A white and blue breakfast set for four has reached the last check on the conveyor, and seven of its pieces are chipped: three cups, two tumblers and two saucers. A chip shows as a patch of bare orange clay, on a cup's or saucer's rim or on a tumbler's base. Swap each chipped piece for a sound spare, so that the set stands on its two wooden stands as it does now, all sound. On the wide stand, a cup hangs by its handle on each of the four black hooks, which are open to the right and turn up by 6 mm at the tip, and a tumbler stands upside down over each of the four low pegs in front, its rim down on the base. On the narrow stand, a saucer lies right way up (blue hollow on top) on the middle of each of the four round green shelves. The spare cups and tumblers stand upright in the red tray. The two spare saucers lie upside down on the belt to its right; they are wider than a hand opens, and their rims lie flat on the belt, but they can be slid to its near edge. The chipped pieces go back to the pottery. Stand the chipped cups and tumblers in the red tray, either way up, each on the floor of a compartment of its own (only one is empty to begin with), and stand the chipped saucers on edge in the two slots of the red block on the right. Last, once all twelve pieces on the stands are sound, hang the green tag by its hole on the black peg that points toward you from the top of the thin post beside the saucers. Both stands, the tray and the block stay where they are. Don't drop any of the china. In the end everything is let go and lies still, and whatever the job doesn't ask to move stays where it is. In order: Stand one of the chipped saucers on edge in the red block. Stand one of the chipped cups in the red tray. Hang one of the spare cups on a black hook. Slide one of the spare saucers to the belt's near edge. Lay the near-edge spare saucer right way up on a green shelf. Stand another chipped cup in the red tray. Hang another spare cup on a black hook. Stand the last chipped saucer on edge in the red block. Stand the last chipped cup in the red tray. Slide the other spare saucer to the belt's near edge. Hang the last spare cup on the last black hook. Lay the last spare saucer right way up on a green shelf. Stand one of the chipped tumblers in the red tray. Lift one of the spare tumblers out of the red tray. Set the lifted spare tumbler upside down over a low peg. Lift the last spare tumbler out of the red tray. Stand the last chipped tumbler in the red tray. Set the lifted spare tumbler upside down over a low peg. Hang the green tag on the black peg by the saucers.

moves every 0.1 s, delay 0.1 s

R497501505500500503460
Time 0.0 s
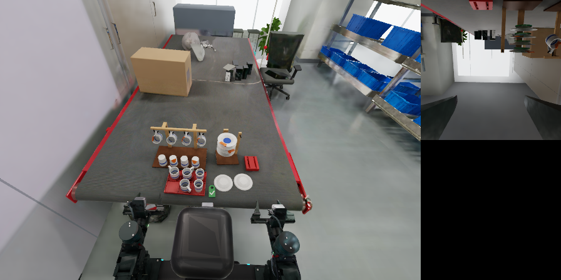C547 R568678324500506600400502500088 L438681332500508600400500500088

R495501511500500507460
R492501520500500513460
R490497526501501517470
R487494530503501521482
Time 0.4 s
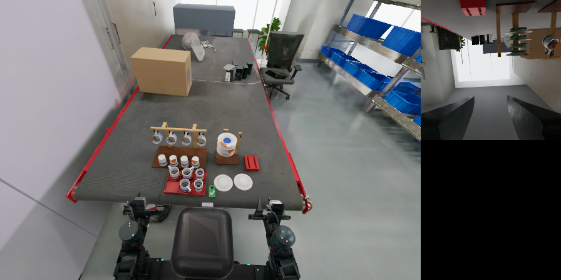C547 R564682331497510599401490498031 L438681332500508600400500500088

R487491531504502522493
R487489532505502523500
R487490533505502523500
R486493533504501523500 L503501509499500500484
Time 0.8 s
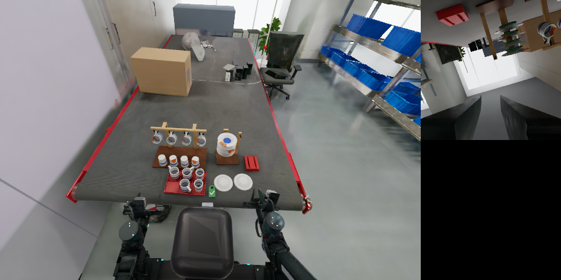C547 R558682343496509599407464499024 L438681332500508600400500500088

R486494532503501523500 L506502518498500500484
R487495528502501521500 L509499528500500500491
R489497525501501519500 L510495534502500500500
R492498521501501516500 L509490533503499500500
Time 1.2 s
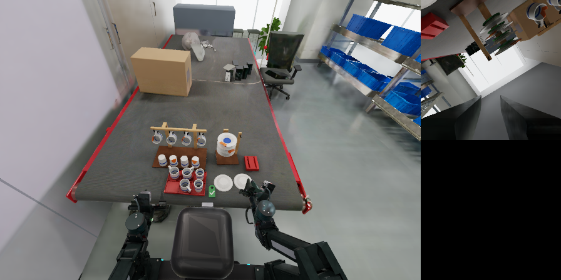C547 R553681354494506600419441499024 L442686341502517599400499502072

R492500520501501514500 L509487534504499499500
R491500520500500514500 L510492536502500499500
R491500521500500515500 L511496537500500500500
R490501521500500515500 L512497537
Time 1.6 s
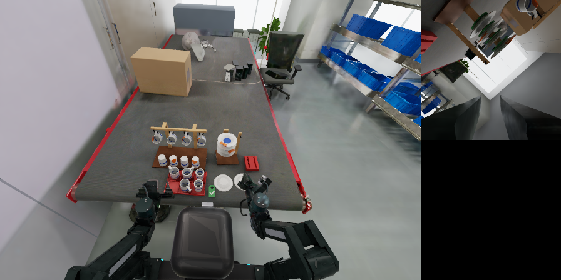C547 R549682362493505600431428499024 L447685354502517598400499502072

R490502521500500515500 L512498537499500500500
R490502521500500515500 L512500536
R491502521500501515500 L512501536498500499500
R491503521499500514500 L512503536497500500500
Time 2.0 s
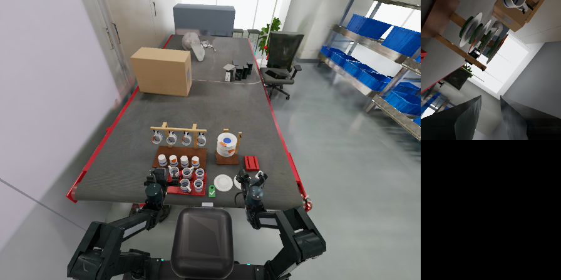C547 R545682370492503600446416498024 L452685368502520598400499502072

R491503521499500514500 L511503536497500500500
R491504521499500514500 L512506535496500500500
R490505521499500515500 L512507535496500500500
R490505521499500515500 L512507535496500500500
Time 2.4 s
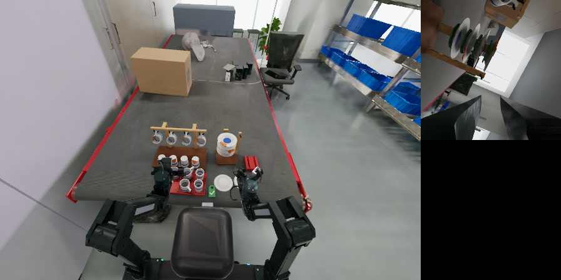C547 R541683378491502600462408498024 L457685382503522597400500503072

R490504521499500514500 L512508535495500501500
R491504521499500514500 L512508535495501501500
R491505521498501514500 L512508535495501500500
R491508520498501514500 L512509535495501500500
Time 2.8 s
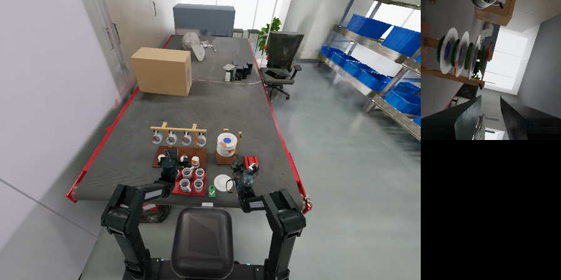C547 R537682386490500600479402498024 L461686396503526596400499503072

R492508518498500512500 L512509534495501500500
R494508516498500511500 L511510530496501501500
R496506511498500507500 L508509519497500501500
R496507511498500505500 L505510515
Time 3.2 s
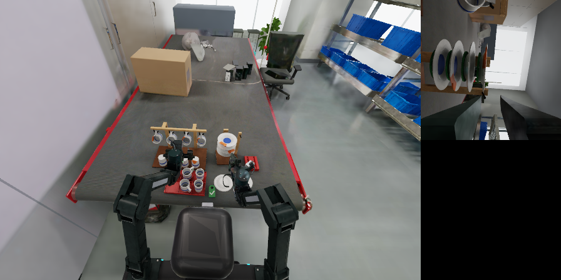C547 R534683391490499600493400498024 L465688407503530595400499504072

R496507512498500504500 L503509516498500500500
R497507512498500504500 L501509516
R498507511498500503500 L501508513
R498508509 L501508511
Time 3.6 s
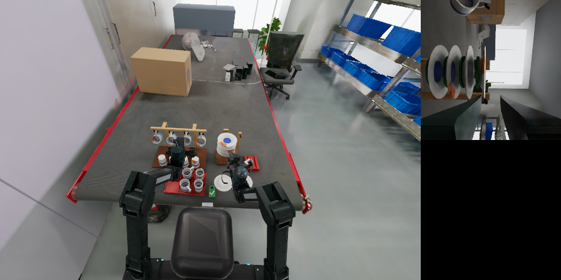C547 R533682395490498600498400498024 L467689412503530595400499504072

R500508506 L500507507
R501507506 L500508506
R501507508 L500508507
R500507510499500500500 L500508508
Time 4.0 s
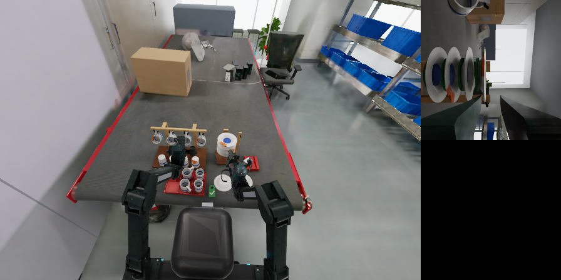C547 R533682398491498600500400498024 L467690415503530595400499503072

R500508509 L500508508
R500507506 L500507506
R501507503 L500507503
R500507502 L500507501
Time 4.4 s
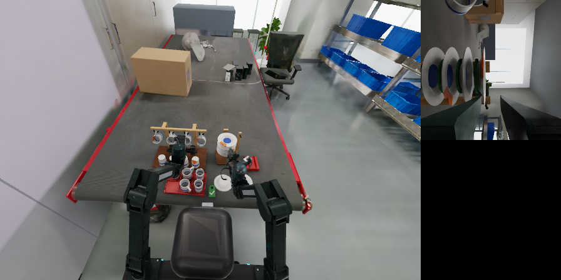C547 R533682400491498600500400498024 L467690417503531595400500503072

R500508502 L500506501
R500508502 L500506501
R500507501 L500504501
R501504501
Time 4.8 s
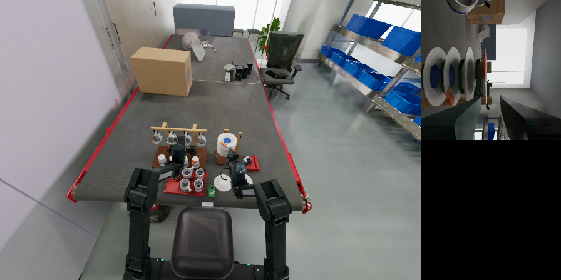C547 R533684400491499600500400499024 L467692417503531595400499504072

R500503501
R500502501
R500501500
hold
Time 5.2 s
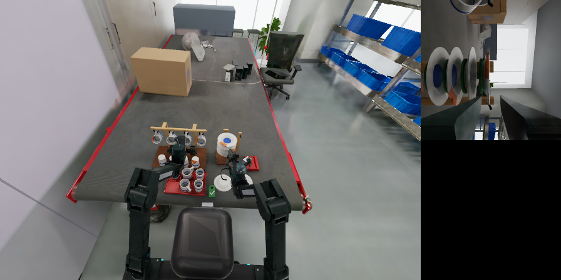C547 R533684400491499600500400499024 L467692417503531595400500504072

hold
R500501504
R501503508499500500500
R501503506
R501503506
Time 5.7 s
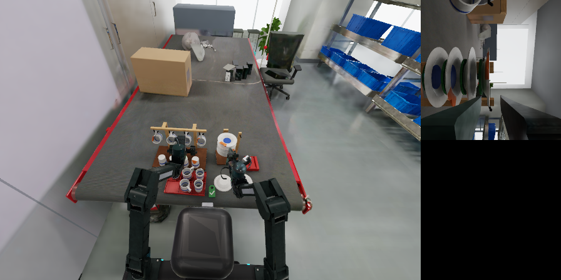C547 R533685402491500600499400500024 L467692417503531595400500504072

R499502507
R500502508
R500501505
R500501505
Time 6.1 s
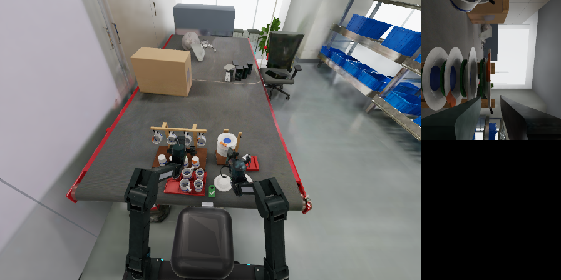C547 R533685404490500600499400500024 L467692417503531595400499504072

R499501507
R500502506
R501502503
hold
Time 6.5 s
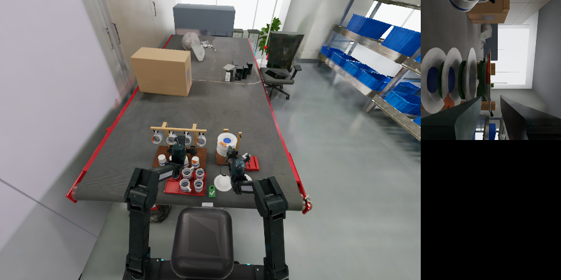C547 R533685406490500600499400500024 L467692417503532595400499504072

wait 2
R499501506
R498501511
R498501513
R499502512
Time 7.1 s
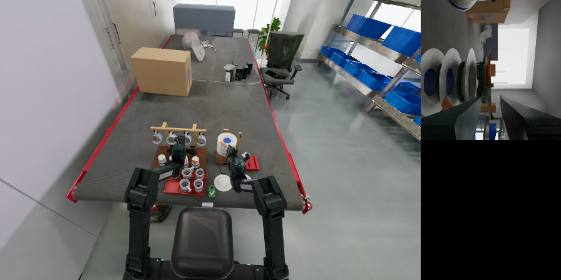C547 R532685410490500600500400500024 L467692417503532595400499504072

R500502507
R500502502
hold
hold
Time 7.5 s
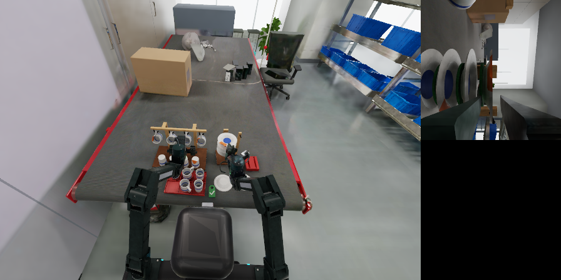C547 R532686411491500600500400500024 L467692417503532595400499504072

R500500500500501500476
R500500500500501500476
R499500500500500500489
hold
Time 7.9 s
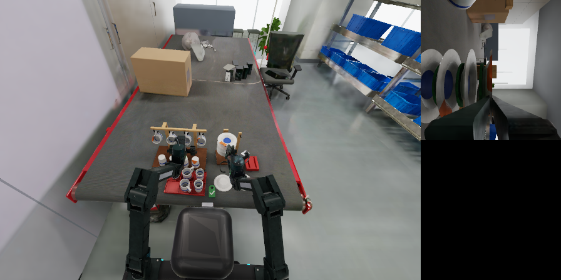C547 R532686411491500600500400500003 L467692417503532595400499504072

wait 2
R500497497
R500493493
R501494485
R502495481
R503495475 L501503508
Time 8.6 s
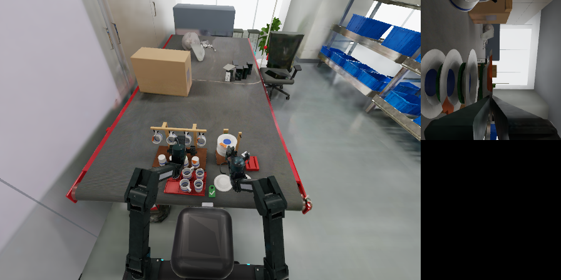C547 R532685407490502599499400502003 L467692417503532595400499504072

R504495470 L502506516499501500500
R505496466 L502509520
R505495464 L502510520
R506495462 L502508518
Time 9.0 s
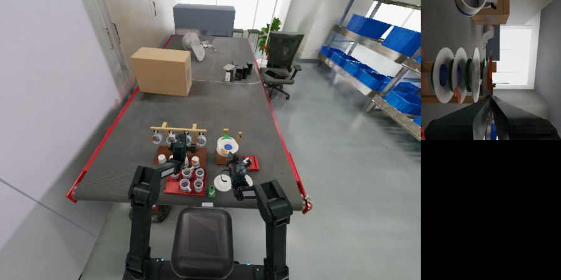C547 R533686394490502599499400502003 L468694425504532595400500504072

R506495462 L501507515
R504493476503501501498 L500504509
R507493483502500498498 L500504508
R512495482501499495498 L501504510
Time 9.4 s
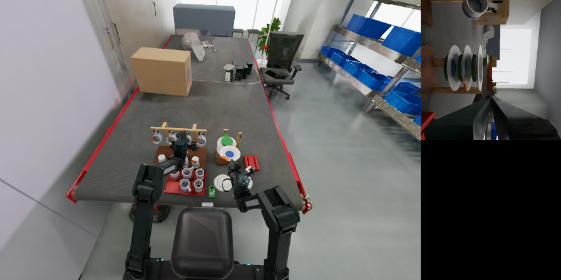C547 R534686384490502600499400502003 L468696429504532595400500504072

R520498489499497489498 L500503507
R524500498498495485498 L500503502
R527503503496494481498
R526505503495493479498
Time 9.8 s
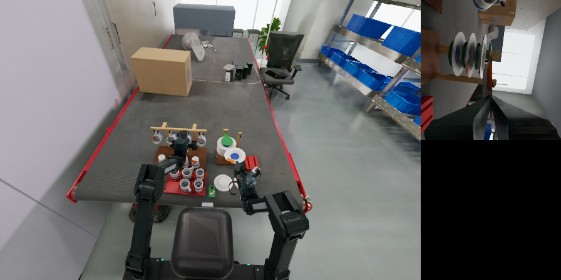C547 R544686382487508599483402506003 L468697431504532595400500504072

R525505504495493478498
R523504506495493478498
R521504509496492478498 L500501500500500500468
R519505511495492478498 L500500500500500500468
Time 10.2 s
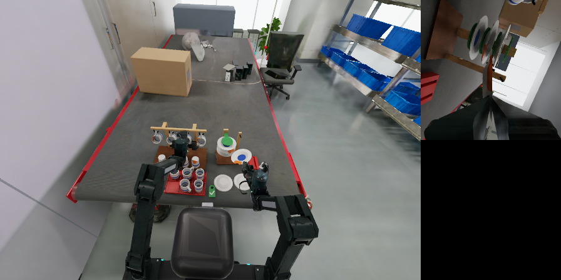C547 R554690384483520597458410511003 L468697431504533594400499504060

R518505512495492478498 L500500500500500500481
R517506512495493478498 L500500500500500500485
R517506512495493478498 L500500500500500500485
R517506513495493478498 L500500500500500500485
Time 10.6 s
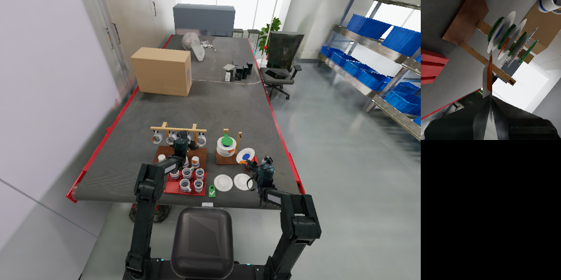C547 R561692389482532593435425514003 L468697431504533594400500505056

R518505513495492478498 L500495499
R519506513495493478498 L500491497
R519506513495493478498 L500488498
R519505513495493478498 L500485499
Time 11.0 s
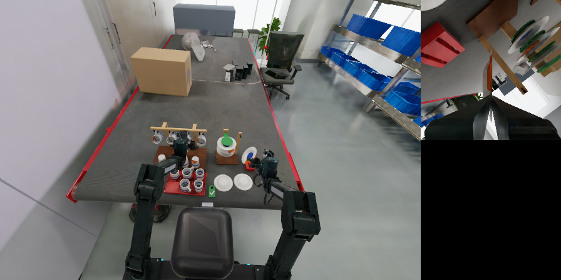C547 R567695394484543589419443513003 L468697431504533594400499505056

R520505513495493477498 L500487500
R520505513496493477498 L500487500
R521505513495494478498 L500489500
R521505513495494478498 L500490500
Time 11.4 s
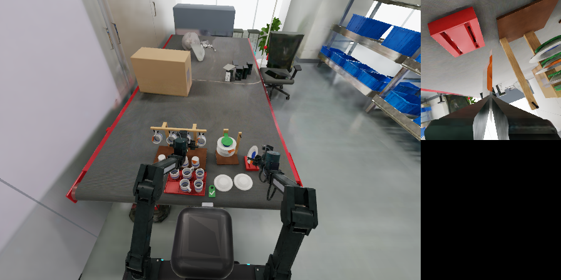C547 R574698399489553584406468508003 L468695430504534594400499505056

R520504512496494479498 L505491500503501500490
R518504511496494481498 L510493500502502500490
R512501507498497488498 L510494500
R509503505499498492498 L509495500
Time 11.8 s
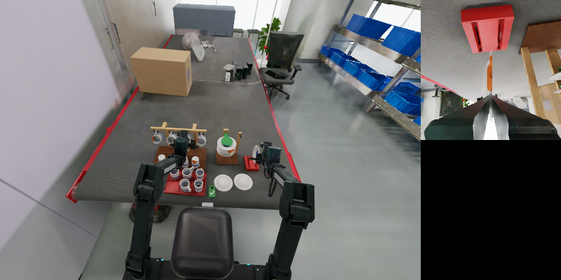C547 R581700403497561579400493502003 L470694430505534594400499506056

R507506505500498494498 L508496501501502500490
R507507505500499495498 L508497501
R506503504500500496498 L507498500
R504499504 L507499500
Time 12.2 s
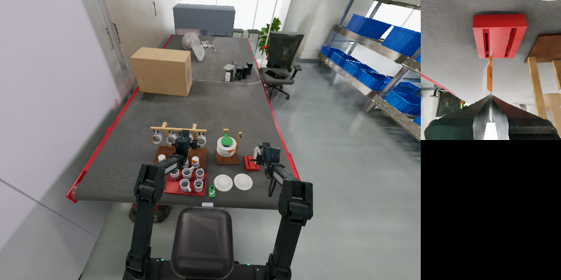C547 R582704403499563578400498500003 L472694430506533594400499507056

R503500503 L506499501501502500490
R502503502 L506499501
R502504502 L506499501
R502503502 L506499501
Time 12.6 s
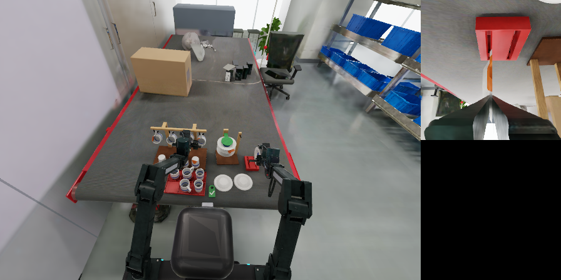C547 R582706404499563578400499500003 L473694430508533594400499509056

R502500502 L505499500
R502498502 L502499500
R502497502 L502499501
R502497502
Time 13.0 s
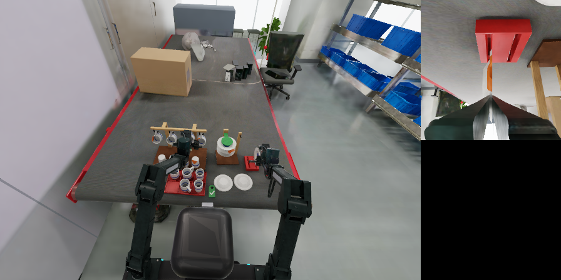C547 R582707404500563578400499500003 L474694430508533594400499509056

R502497501
R501497501
R501497501
R501497501
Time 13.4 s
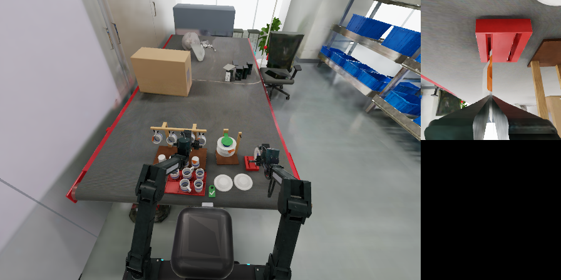C547 R583707404500562578400499500003 L475694430508533594400499509056

R501498501
R501498501
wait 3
L500500492
L501500485
L499500475
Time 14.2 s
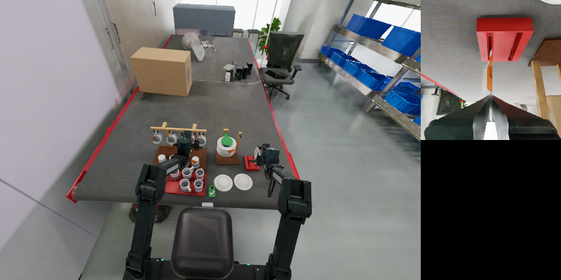C547 R583707404500562578400499500003 L475695429509533594400499510056

L498496469500500500490
L493498469495502501490
L489500472491504502490
L486505470485506504490
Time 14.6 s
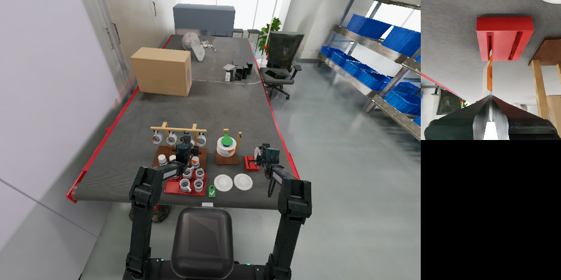C547 R583706404500562578400499500003 L474694417511537592401498513056

L483511467482507506490
L484513465480508507490
L485513464479509507490
L485513463479509507490
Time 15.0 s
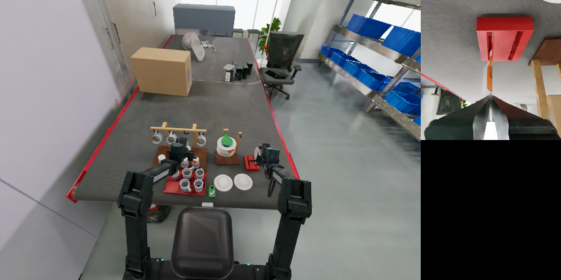C547 R583706404500562578400499500003 L468697406515557580403494522056

L486512463479509507490
L485511463479509507490
L485510462480509507490
L485510461480509507490
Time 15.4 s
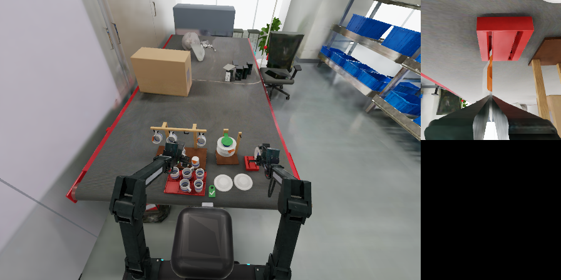C547 R583706404500562578400499500003 L462701394516577562406493533056

L485510461479509506490
L485509461479509506490
L485510460479509506490
L486510460479509506490
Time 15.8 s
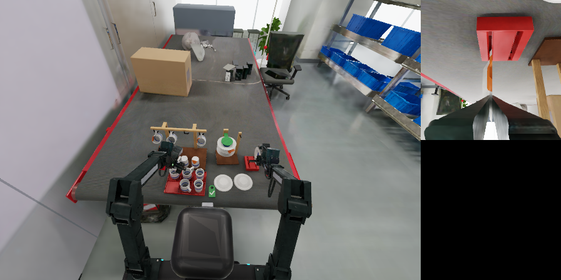C547 R583706404500562578400499500003 L456704382514590541410494544056

L486509460479509506490
R500504498 L487514464481507505490
R500508497500500499498 L489517467483506504490
R500507498 L493512478489504502490
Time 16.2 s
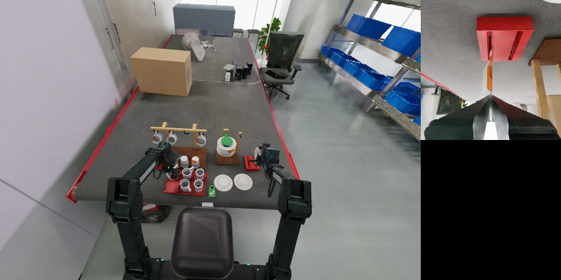C547 R583707404500562579400500500003 L452706372511597523415497552056

R500507499 L496513486493502501490
R499507499 L498516490496501501490
R499509499 L498519490496501501490
R499510499 L498515492497501500490
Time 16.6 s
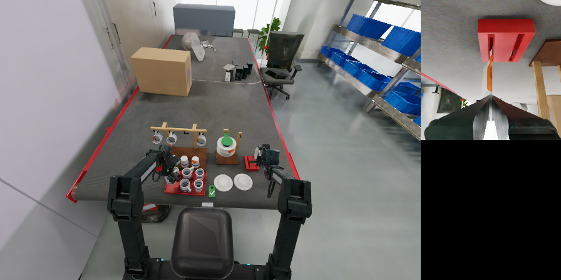C547 R583707404501561579400500500003 L451711369509598517416499554056

R499509499 L498512494497501500490
R499507499 L498508493497500500490
R499508499 L499508493497500500490
R499509499 L499508493
